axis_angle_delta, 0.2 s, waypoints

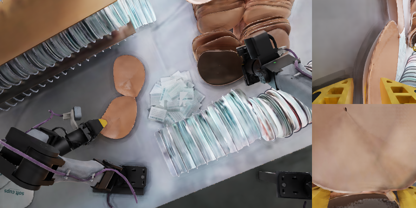R 390 -115 43, 41 21 -89, -84 -28 -46, 71. L 176 379 30, 57 -64 -53, 17 -53 83, 25. Camera 54 20 932, 21 18 -96, 4 -98 -17

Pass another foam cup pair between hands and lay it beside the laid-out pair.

right position: -0.2 0.1 0.3; rotation: -0.99 -0.12 0.03 0.5; gripper: 5.8
left position: -1.3 0.2 1.2; rotation: -0.83 0.55 -0.10 1.4; gripper: 2.5
